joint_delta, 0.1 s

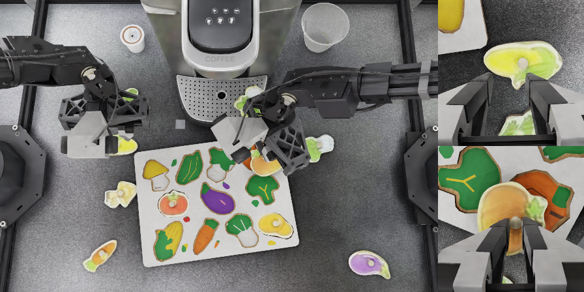R joints -14 12 24 19 52 -54, 39 -81 40, -25 10 -96, 86 48 -17, 10. L joints 27 -2 42 -17 58 126, 71 205 56, -26 -1 -97, -2 100 0, 28. Camera -138 -1 792, 25 1 -97, 0 -100 -1

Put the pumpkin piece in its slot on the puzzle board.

R497510486505493497490 L501503510498495501501
